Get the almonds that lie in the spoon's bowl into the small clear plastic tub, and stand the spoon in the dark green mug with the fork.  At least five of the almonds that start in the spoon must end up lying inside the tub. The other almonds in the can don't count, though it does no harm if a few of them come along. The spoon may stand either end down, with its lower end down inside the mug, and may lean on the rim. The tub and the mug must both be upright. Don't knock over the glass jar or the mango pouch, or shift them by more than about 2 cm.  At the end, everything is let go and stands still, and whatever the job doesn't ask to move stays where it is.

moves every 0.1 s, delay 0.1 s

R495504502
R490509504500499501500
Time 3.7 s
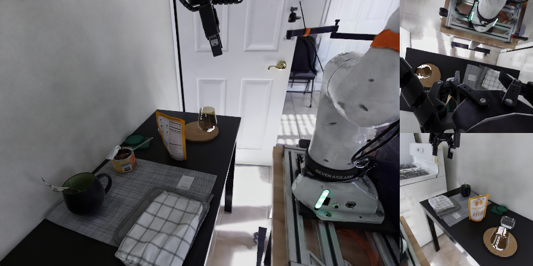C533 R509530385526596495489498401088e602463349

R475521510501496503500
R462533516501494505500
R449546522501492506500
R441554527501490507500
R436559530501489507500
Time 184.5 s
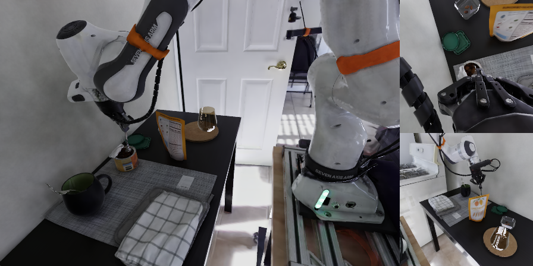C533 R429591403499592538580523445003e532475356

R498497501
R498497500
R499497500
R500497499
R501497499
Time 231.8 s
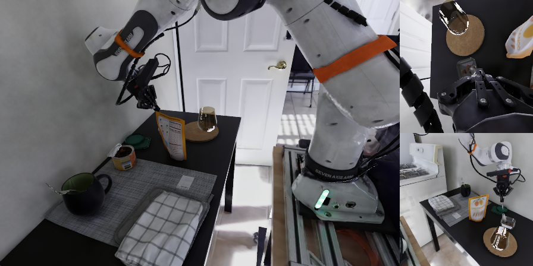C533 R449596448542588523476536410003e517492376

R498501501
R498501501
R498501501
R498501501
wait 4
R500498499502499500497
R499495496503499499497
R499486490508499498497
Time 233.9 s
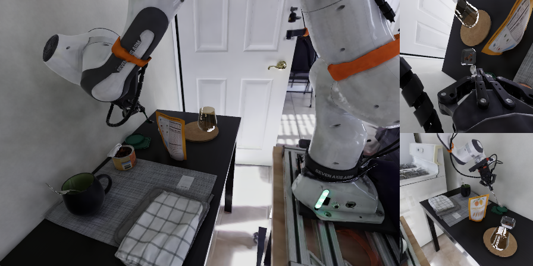C533 R439584424530573561506563422003e523482357

R494491470508487502497
R495492465508486503497
R495493462507486503497
R497493466506488503497
R499493465506488503497
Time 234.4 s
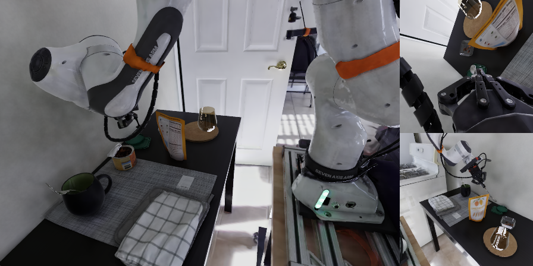C533 R436584411519569570518568429003e527478352

R500494464505487504497
R501494470505489504497
R502494468504488503497
R502494465503488503497
R501494472503490503497
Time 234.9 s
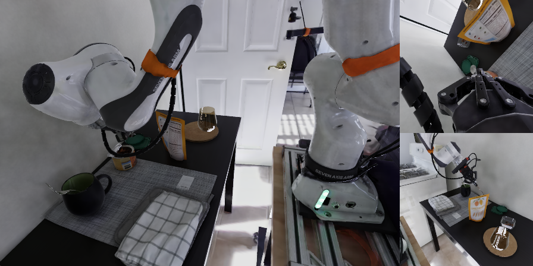C533 R436585396506566575530570435003e532475348

R501496472503490504497
R500497475503491504497
R500498479503492504497
R499502485502494503497
R498504492502497503497
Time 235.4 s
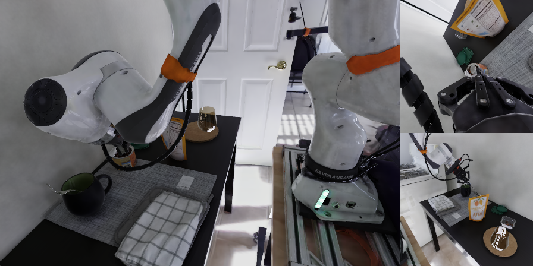C533 R436587383495566575537571441003e536473345

R497505497502498503497
R495504500502499504497
R494504500503500504497
R493504501503500503497
R492506501503500503497
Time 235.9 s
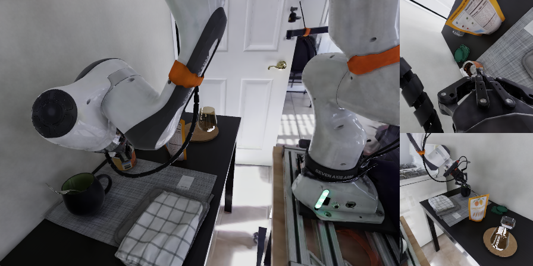C533 R438590380492566575539571441003e536473345

R491507502503501503497
R491507503503501503497
R491504504503501503497
R490501504503501503497
R490499504503501503497
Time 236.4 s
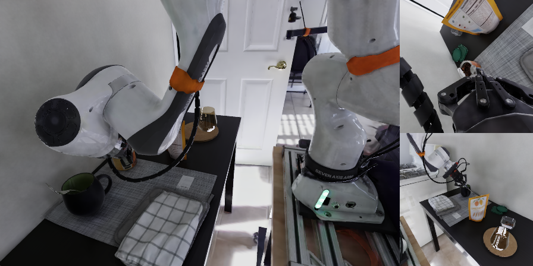C533 R438593379492566575539571441003e535474344

R489498504503501503497
R489498505503501503497
R489498505503501503497
R490498504502501503497
R492498504
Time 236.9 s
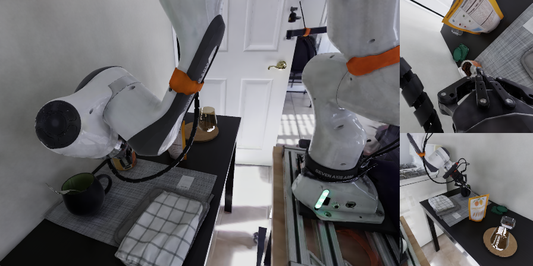C533 R437593379491565575538572442003e534474344

R495499504
R498499504
R500499504
R501498503
R502498502
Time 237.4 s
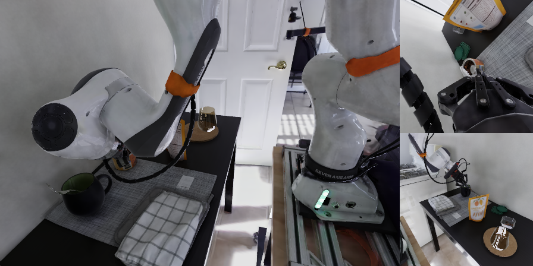C533 R435593380491564576537573442003e533475344

R502498501
R502499500
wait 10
R505499501500499499497
R508498502500498499497
R511497505499495498497
R513497508498493498497
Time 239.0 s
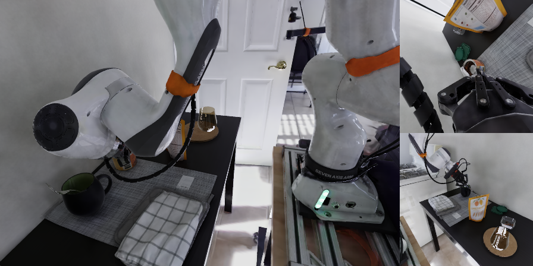C533 R436593381491564577537574443003e533475344

R512496510496490497497
R511497512494488497497
R509497513494487497497
R508497512494487497497
R507497511494487497497
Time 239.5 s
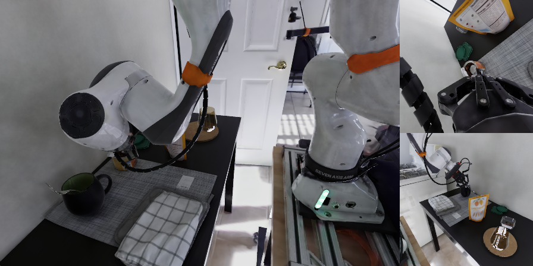C533 R438592385484565574545572447003e538471347

R506497510494486497497
R505497510494486497497
R505497511494486497497
R505498511495487496497
R504498511495487496497
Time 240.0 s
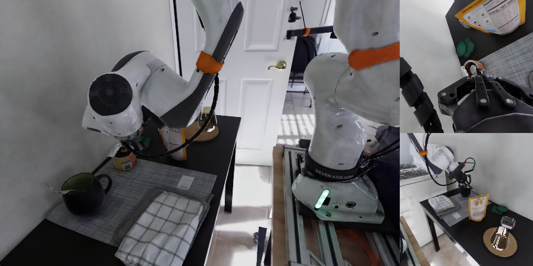C533 R439591389476569568555568451003e543468352

R503499510495486496497
R502499510495486496497
R502499510496487497497
R501499509496488497497
R501499506496490497497
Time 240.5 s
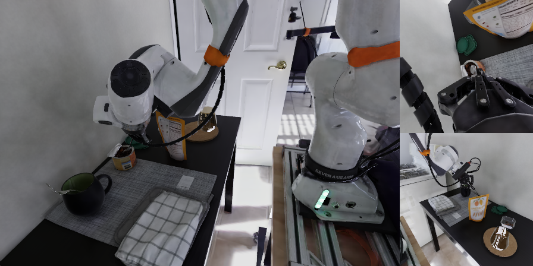C533 R439591394469573561566563459003e546467355

R500499506496490497497
R499498506497489497497
R499498505497491498497
R500498504497492499497
R501498502497494499497
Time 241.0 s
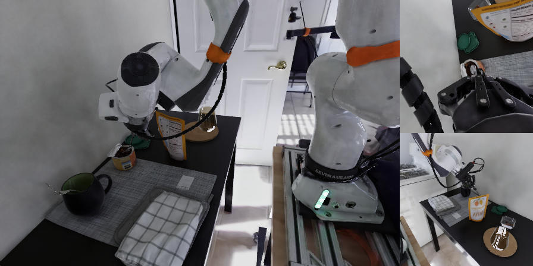C533 R439592396466575557571560464003e546466357

R501498500498496500497
R501497500498497500497
R501497499
R501497499
R502497500
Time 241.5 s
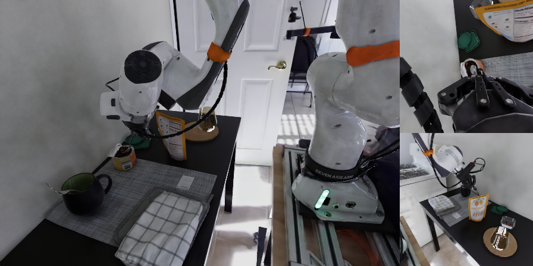C533 R438592396465576555573559465003e547466358

R502498501
hold
hold
hold
hold
